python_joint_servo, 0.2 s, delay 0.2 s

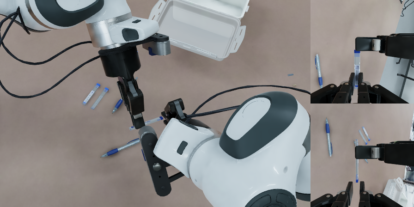R joints 53 1 14 -141 -87 153 33, 265 -40 170, 64 29 -71, 67 25 70, 16. L joints 3 37 -57 -111 -13 116 22, 255 27 173, -66 -24 -71, -65 -29 70, 10. Camera 0 -3 799, 43 -1 -90, 0 -100 1
right.servo_j([0.929, 0.013, 0.242, -2.469, -1.517, 2.662, 0.568])
right.gripper.move(0.016)
left.servo_j([0.057, 0.653, -0.997, -1.934, -0.226, 2.032, 0.383])
left.gripper.move(0.010)

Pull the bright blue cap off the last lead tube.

right.servo_j([0.932, 0.021, 0.249, -2.459, -1.518, 2.652, 0.579])
left.servo_j([0.056, 0.652, -0.997, -1.934, -0.226, 2.032, 0.383])
left.gripper.move(0.009)
